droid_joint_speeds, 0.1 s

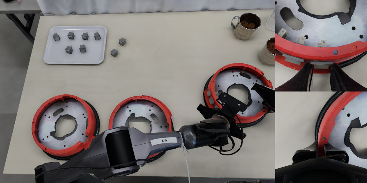R joints -16 103 -53 0 45 23, 282 -377 56, -3 -1 -100, 62 78 -3, 9. L joints -72 137 -107 29 41 -54, 243 -222 62, 44 -32 -84, -59 -81 0, 24. Camera 0 1 853, 38 8 -92, 6 -100 -7

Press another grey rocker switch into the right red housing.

[0.00, 0.00, 0.00, 0.00, 0.00, 0.00, 1.00, 0.01, 0.00, -0.01, -0.03, 0.01, 0.05, 0.83]
